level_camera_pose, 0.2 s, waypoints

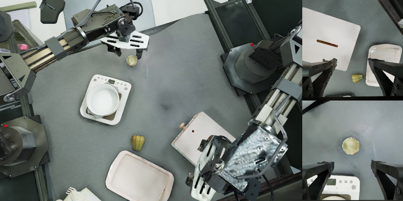R -83 649 313, 3 100 2, 97 -3 -22, 62. L 126 573 -53, -1 100 0, -42 -1 -91, 60. Camera 756, -1 98 21, 100 1 0
R479662328503600502597497478062 L531643237499600500458499409060

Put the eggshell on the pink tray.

R479666330501600500598499479062
